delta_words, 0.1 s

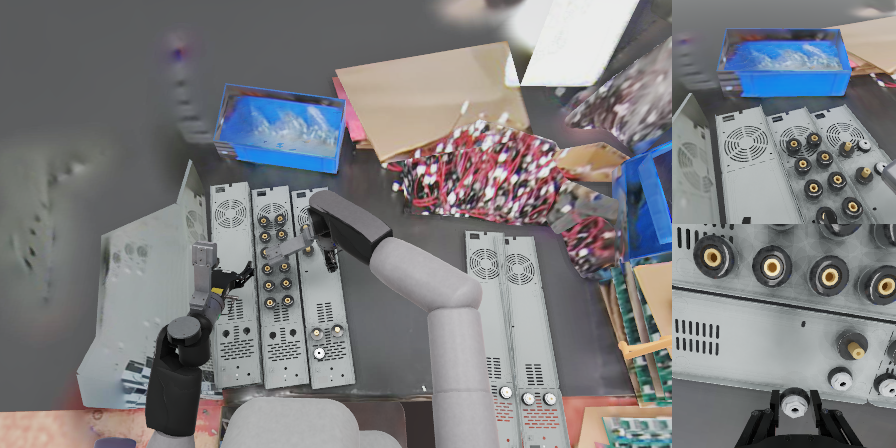R -41 1177 426, 0 100 -1, -26 1 97, 28. L -263 1088 388, 12 60 79, 99 -1 -15, 70. Camera 1245, -2 91 41, 100 2 0

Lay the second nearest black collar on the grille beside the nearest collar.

R right 2 up 4 near 29 cw 1 close 28
